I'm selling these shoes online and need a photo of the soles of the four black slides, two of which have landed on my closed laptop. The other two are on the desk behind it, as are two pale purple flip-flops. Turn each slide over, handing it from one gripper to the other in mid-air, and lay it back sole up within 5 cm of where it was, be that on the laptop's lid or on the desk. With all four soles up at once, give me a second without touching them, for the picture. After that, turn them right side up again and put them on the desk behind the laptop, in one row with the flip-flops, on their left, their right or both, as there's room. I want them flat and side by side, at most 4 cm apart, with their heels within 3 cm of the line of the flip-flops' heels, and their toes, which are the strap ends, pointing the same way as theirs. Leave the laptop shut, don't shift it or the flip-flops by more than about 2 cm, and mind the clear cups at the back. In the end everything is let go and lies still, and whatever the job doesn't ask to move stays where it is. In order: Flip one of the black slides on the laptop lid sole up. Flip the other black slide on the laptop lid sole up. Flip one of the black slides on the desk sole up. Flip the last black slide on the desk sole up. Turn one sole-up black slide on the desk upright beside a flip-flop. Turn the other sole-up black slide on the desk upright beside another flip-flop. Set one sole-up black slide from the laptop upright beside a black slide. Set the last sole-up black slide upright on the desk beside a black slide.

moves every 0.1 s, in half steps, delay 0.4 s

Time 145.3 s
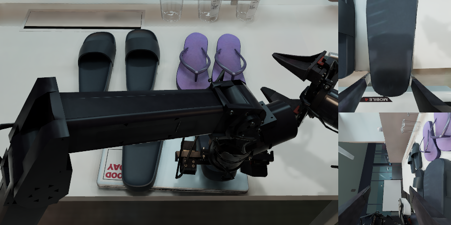C552 R546611361426502567500600497086 L526648330501596529600500496087

L449448502495500503500
L446456506495500503500
L439476510493502502500
L429498509493504504500
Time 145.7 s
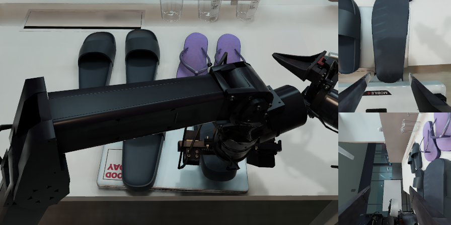C552 R546611361426502567500600497086 L527640330503595530600498495087

L430504511491504502500
L433510516494504498500
L433518516494504498500
L440522514492504498500
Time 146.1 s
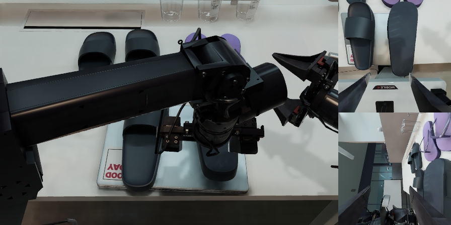C552 R546611361426502567500600497086 L516632331501596527600500495087

L444528515492504498500
L446534514494506498500
L451534513494506498500
L471522508497504497500
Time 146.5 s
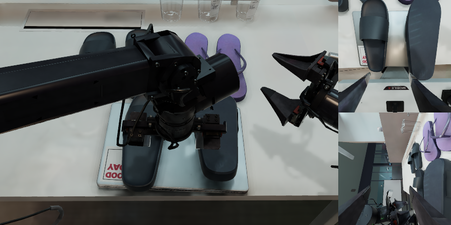C552 R546611361426502567500600497086 L502635334500597523600501495087

L482522505497504497500
L484526504494504498500
L484526504494504498500
L489520503
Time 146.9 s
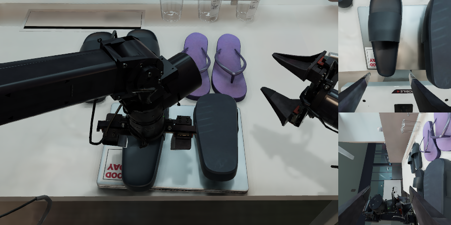C552 R546611361426502567500600497086 L491640337500598520600501494087

L493516502
L496512501
L496512501496502499500
L498514499
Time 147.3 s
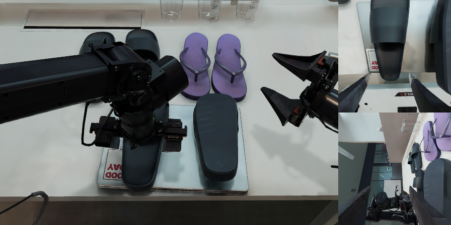C552 R546611361426502567500600497086 L487645338501598517600501492087

L498516499494502498500
L498518499
L499512498
L499508496
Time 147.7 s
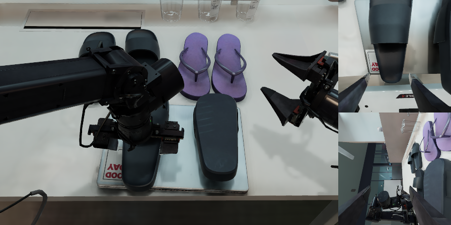C552 R546611361426502567500600497086 L486647339501599517600500491087

L501506496
L501504498
L501504498
L501504496
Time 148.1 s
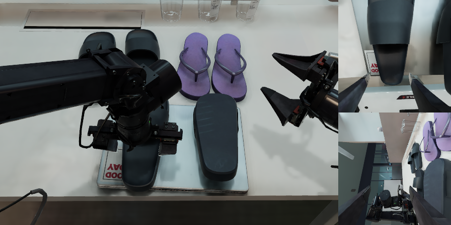C552 R546611361426502567500600497086 L486649339502599516600500491087

L501504498
hold
hold
hold
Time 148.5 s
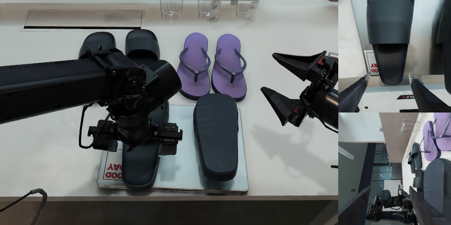C552 R546611361426502567500600497086 L486649339502599515600499491087

hold
L500520500498500501500
L501538502493498502500
L501550502495498503500
L503550503
L503538503
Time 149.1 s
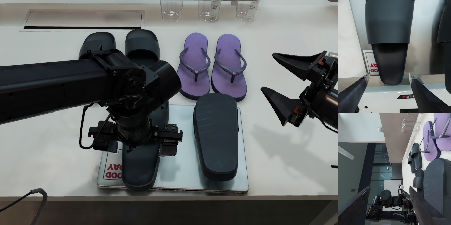C552 R546611361426502567500600497086 L486650339502599514600499491087

L503528505
L503516505
L501510502
L501504502500500500460
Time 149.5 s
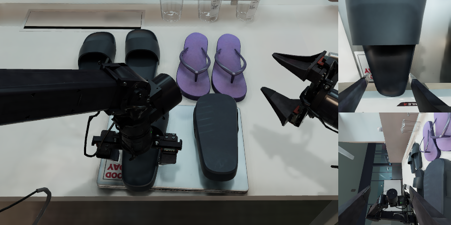C552 R546611361426502567500600497086 L486659338500599511600501492087

L500500500500500500460
L500498500500500500460
L500498500500500500460
L500498500500500500460
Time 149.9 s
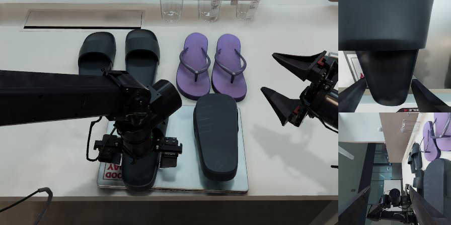C552 R546611361426502567500600497086 L486662339501599512600500492081

L500500500500500500460
L500482500
L500462500
L501452502501498490490
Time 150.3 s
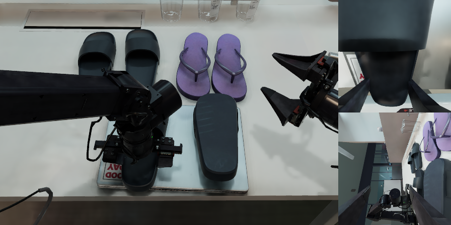C552 R546611361426502567500600497086 L486662339501599512600500492071

L505450505502498480490
L509452507501498467490
L509456505501500461490
L515456506502500457490
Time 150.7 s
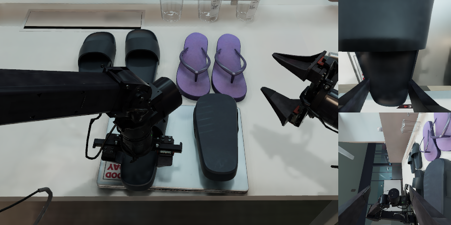C552 R546611361426502567500600497086 L486659338501600510600500492071

L521454512505500454490
L525454513505500454490
L525454513503500453490
L527452514503500451490
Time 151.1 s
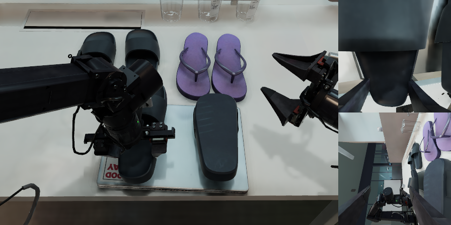C552 R546611361426502567500600497086 L486651338520598509598481494071

L530450513503500451490
L532448513505500452490
L533446516506500450490
R486502490500492500500 L533446516504500449490
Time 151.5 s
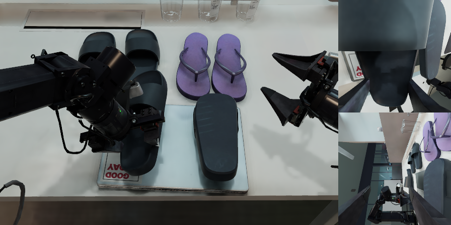C552 R546611361426502567500600497086 L489644340545589509589455497071

R472502480500486500500 L533444516504500449490
R452504466500480500500 L532444513506500450490
R438508455500476500500 L530442513505500452490
R453510466498480499500 L524450511507502462490
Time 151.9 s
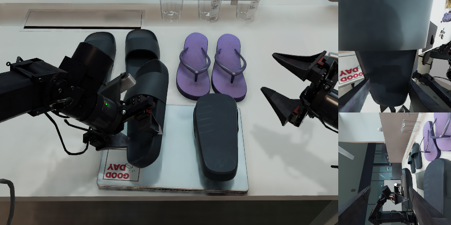C552 R546611361426502567500600497086 L492637341567574510574433499071

R453510466498482499500 L524450511507502462490
R445510459500480500500 L524448511507502460490
R454510464500482500500 L521452508508502465490
R455508467500484500500 L521448508508502463490
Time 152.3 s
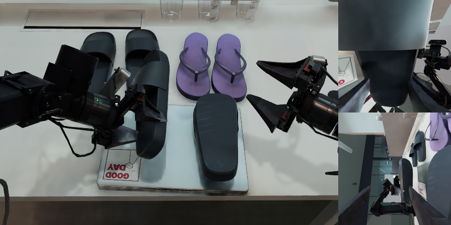C552 R537611355418501557500600498086 L496631343583555512555417502071

R452506466500482500500 L519448507507502462490
R453508466500482500500 L519446507508504465490
R463506475500486500500 L516450509509504467490
R471506479502488501500 L513456506508502471490
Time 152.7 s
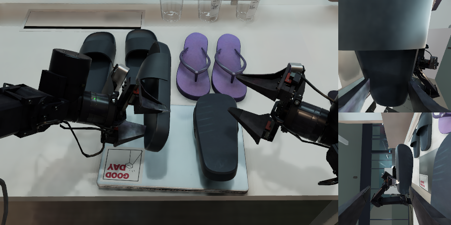C552 R528612348412502547501600497086 L498626345591539513539408503071

R476504483502490501500 L512460503508502473490
R480502484502492501500 L510460503508502477490
R483502487500492500500 L508464502510504480490
R488504492 L506468500511504484490
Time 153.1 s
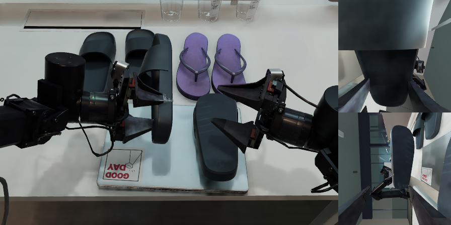C552 R520613343407502537501600497086 L501621346596523514522403504071

R490502493502494501500 L506470500509504484490
R488500490502492501500 L506466500509502482490
R487498488502490501500 L508464500509502482490
R487498488502490501500 L508464500509502482490
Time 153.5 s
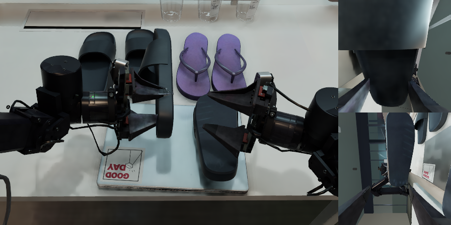C552 R516614340405502531501600497086 L502618347598513515512401505071

R492498492502492501500 L504470499510502488490
R497498497 L503476497510502493490
L503480497510502494490
L501480496510502494490
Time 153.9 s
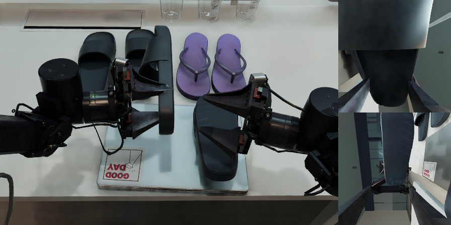C552 R514614339404502529501600497086 L502616348599506516505400505071

L501480496510502494490
L501482496510502494490
L501486496507502496490
L501490498
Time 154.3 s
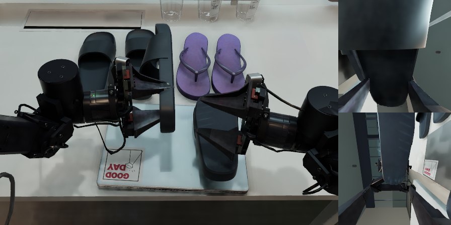C552 R513614338403502525501600497086 L503615348599503516502400505071

L501496498
hold
hold
hold
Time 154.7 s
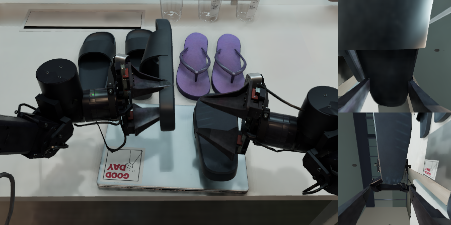C552 R513614338403501525501600497086 L503613347599500515500400502071

hold
hold
R474504505
R454506510498500499500
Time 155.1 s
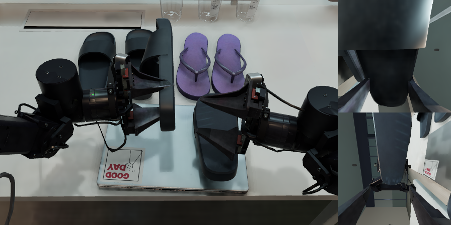C552 R513614338403501524501600498086 L503613347599500515500400501071

R461504512
R468500510
R471498508
R473498507
R477500508
R482500505
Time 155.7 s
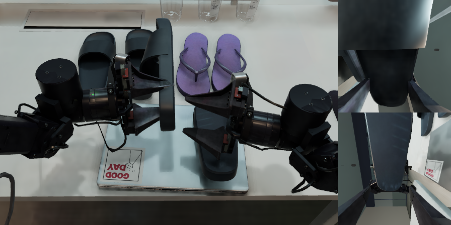C552 R507615339403502523501600497086 L503612347599500515500400501071

R484500506
R488498505
R489498503
R486500504
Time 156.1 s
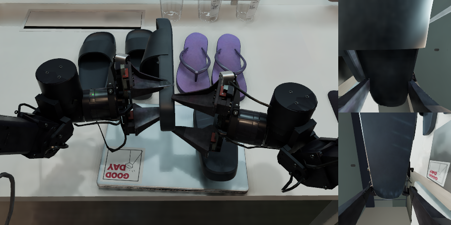C552 R501615340403502524502600497086 L503612347599500515500400501071

R486500504
R495500505498502501460
R499498502499502502460
R501500502498502499460
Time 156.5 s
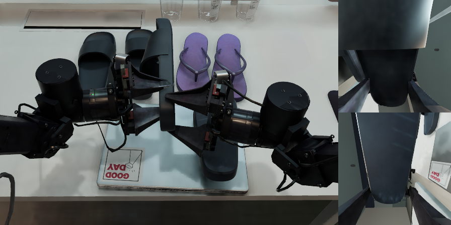C552 R499615340403502524502600497086 L503612347599500515500400501071

R501504502496502499460
R501506502496502499460
R501504502498500499460
R501504502
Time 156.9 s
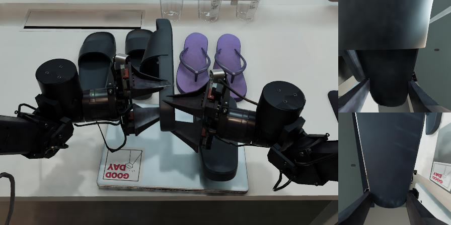C552 R497614341403501524501600498064 L503613347599500515500400501071

R500504500
R498504499
hold
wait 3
L500498500502500501518
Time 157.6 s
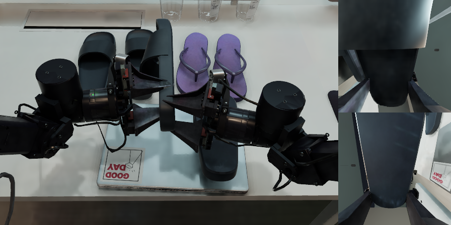C552 R497614341403501524501600497064 L503613347599500515500400502071

L500498500502500501518
L500498500500500500514
R501494498
R501494498
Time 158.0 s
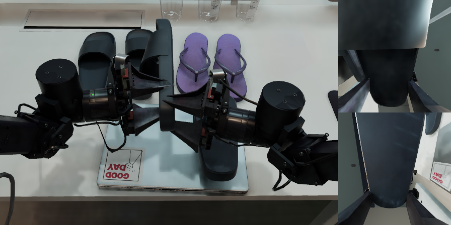C552 R497615341403501524501600497064 L503613347599500515500400502071

R501494498
R501494498
R508496500 L485504500
R515496500 L469508500
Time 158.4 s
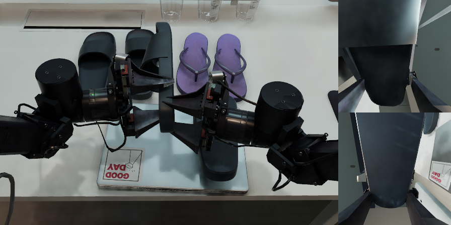C552 R497616341403503524502600495064 L503612347599500515500400500088

R523504498499500489490 L447512497
R528510497497500481490 L433516494
R513518489498498470490 L435522496496494505500
R496518484500496463490 L441528504495486511500
R484520483501496459490 L447534518495478519500
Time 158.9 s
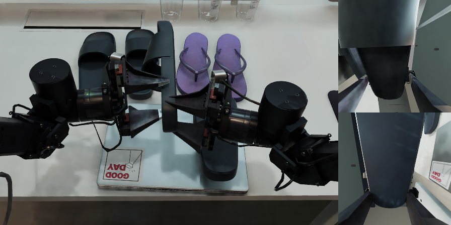C552 R499615341403503524502600495064 L499612347599499515499400500088

R482522484500498456490 L452542530495472526500
R481524486500498456490 L456546539494470529500
R480520488499498458490 L456544544495472532500
R480522490499498458490 L458546544494474536500
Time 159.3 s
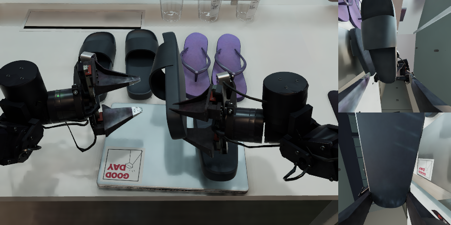C552 R501619339406523523522597491064 L487612349597501522502400497088

R480522490497498458490 L460546545493476538500
R482520491498496456490 L463546543493478540500
R482520491498498456490 L463548543493480540500
R482520489499498458490 L465552544490484541500
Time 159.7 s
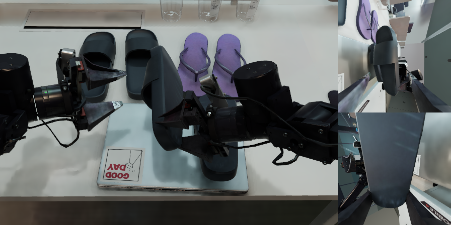C552 R497624336415549520548587489064 L479617357590517540519402498088

R482522489497498458490 L465552544488486542500
R485522494497498458490 L465550542488490542500
R487522494498500456490 L466552540487492544500
R488522492498500456490 L466552538487494544500
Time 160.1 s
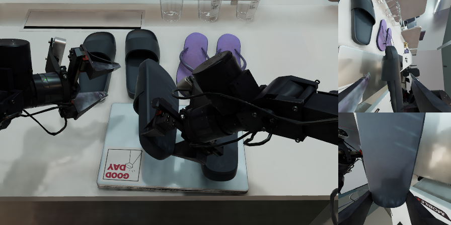C552 R493628333432571515570570488064 L473621367578536552541409501088

R490522491498500456490 L466552538487496544500
R494524492498500456490 L469552535486498544500
R493526494498500456490 L471552536483500545500
R497528495497502453490 L472552534481502545500
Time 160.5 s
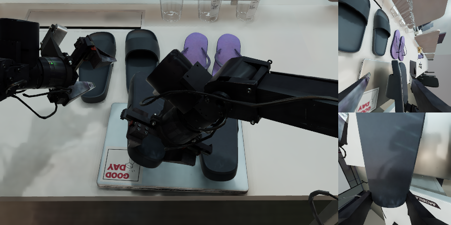C552 R489632331453588511587548489064 L467627377562555556563423507088

R501528496497502453490 L470554533481504545500
R509528496499502458490 L469556529480506542500
R513528497502502465490 L471556527480508542500
R514526502502502478490 L474558526478510542500
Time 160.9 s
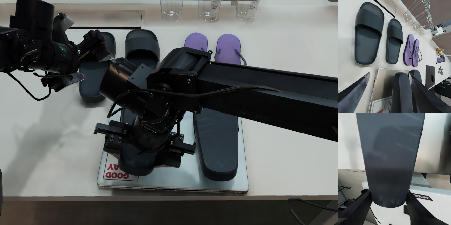C552 R484637329477597507597524490064 L462633388544572554581442511088

R513524504503502488490 L475560524475510543500
R511516505504502493490 L474566518473512542500
R509510507505502495490 L476568512474512540500
R509506505503502497490 L481560501476512535500
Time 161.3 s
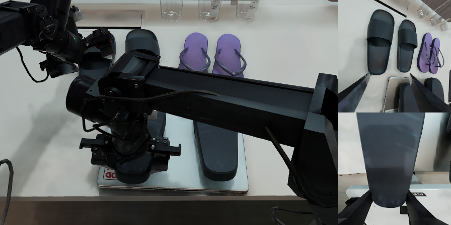C552 R483643328498600504600502491064 L458640397526584548593465512088

R509504505 L486550492477510529500
R508502502 L490532485482506518500
R508502502 L491520481487504509500
R508502502 L493514481490502506500
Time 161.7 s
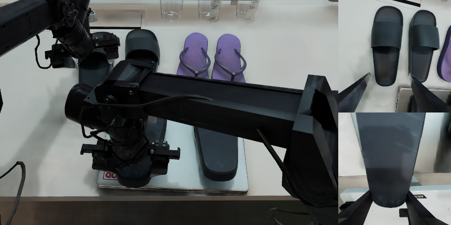C552 R483646328501600505600500491064 L455650404508592538599489507088

R508500502 L493514481491500504500
R508500502 L493514481491500504500
R508500502 L493514481491500504500
R508500502501502496524 L494512486493500504500
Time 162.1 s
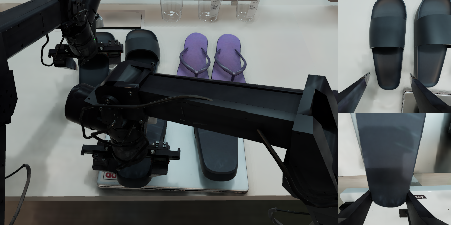C552 R483646328500600505600500491064 L454653405501594533600497504088

R508500502501502496524 L496510491
R506500502501502496519 L498508493
L499506496
R495500495
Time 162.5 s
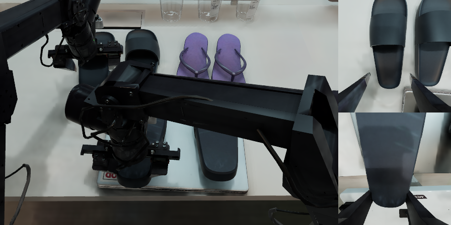C552 R483646328501600505600500491066 L453653403501595531600498504088

R495500496
R495500496
R498484499
R498468499
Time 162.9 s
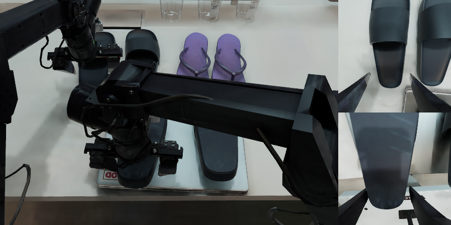C552 R485646329503600506599498489086 L453655402500596530600499504088

R502446501
R504436501
R509432513501502504500
R512434524504504509500
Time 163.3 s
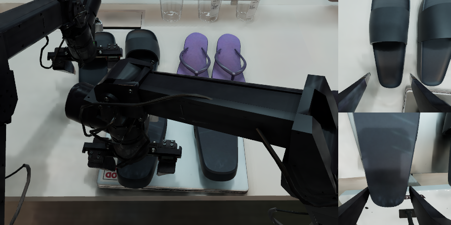C552 R484645329502600506599498489086 L453655402499596530600499504088

R511444526506506510500
R511450543510508517500
R513458558512508522500
R509466563514508523500
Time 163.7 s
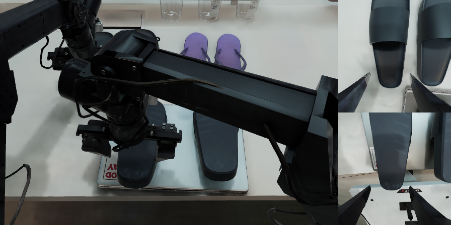C552 R484633330500600507599501489086 L453655402499596529600499504088

R508472569516508525500
R505476570516508525500
R504476568516508525500
R505476570516508525500
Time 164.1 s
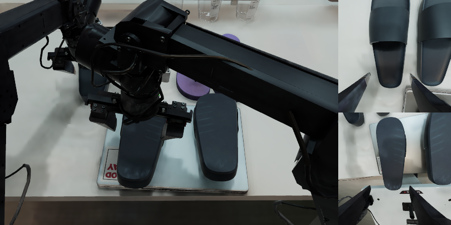C552 R486625337492599512598510484086 L453655402499596529600499504088

R505478570516508525500
R502478565514508525500
R500482544512504518500
R497482532510502517500
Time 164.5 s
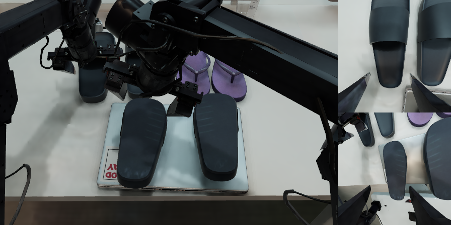C552 R490622352479595522594526477086 L453655402499596529600499504088

R498482530512504518500
R498480535512504518500
R500480531512504516500
R497482524508504515500
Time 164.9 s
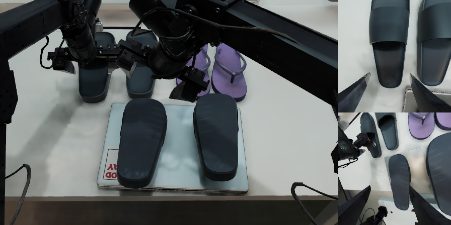C552 R491620361470590530589538474086 L453655402499596530600499504088

R495484517507502512500
R497484518507502512500
R497484518509504513500
R497482518510504515500
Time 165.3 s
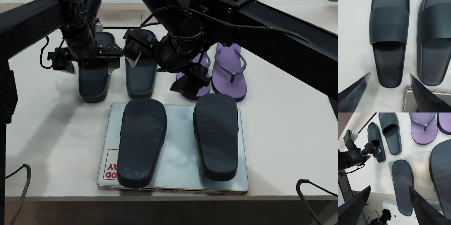C552 R492619367464586535584546473086 L453655402499596530600499504088

R497482518510504515500
R496484513507502510500
R495486509504502507500
R497488503503500505500
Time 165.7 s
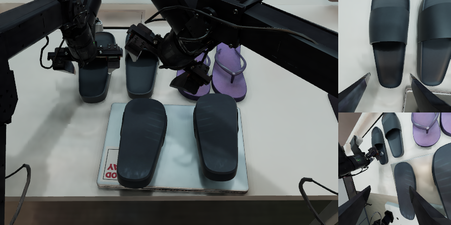C552 R493618369460583538581552473086 L453655402499596530600499504088

R497488503503500505500
R497488503
R497488503
R497492503
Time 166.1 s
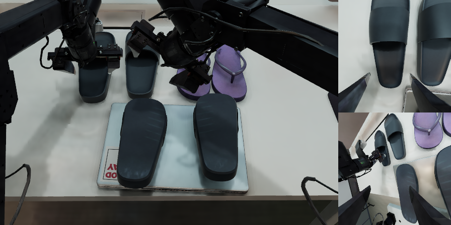C552 R493617370458581541579555473086 L453655402499596530600499504088

R497496503
hold
hold
hold
